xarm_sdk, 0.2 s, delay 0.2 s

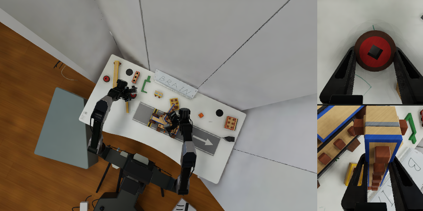R 417 -40 138, 7 66 -74, 48 63 61, 31. L 460 279 22, 27 -40 -88, -80 -59 3, 51. Camera 330 -4 1430, 10 4 -99, 41 -91 0
right.set_servo_cartesian([416.7, -40.4, 138.0, 140.6, -15.8, 155.4])
right.set_gripper_position(273)
left.set_servo_cartesian([459.7, 278.5, 21.5, 178.2, -28.8, -52.8])
left.set_gripper_position(448)

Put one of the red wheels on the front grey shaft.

right.set_servo_cartesian([417.3, -39.2, 142.2, 140.1, -15.4, 155.5])
right.set_gripper_position(0)
left.set_servo_cartesian([464.4, 276.8, 45.8, 179.5, -29.7, -53.5])
left.set_gripper_position(87)
